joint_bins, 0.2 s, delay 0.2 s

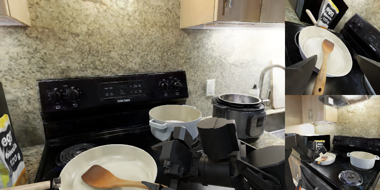R joints 36 81 39 26 6 -34, 358 237 129, 83 48 -28, 55 -62 57, 86. Camera 10 430 417, 87 -43 -26, -45 -89 -2

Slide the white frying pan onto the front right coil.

121 144 158 90 127 162 255
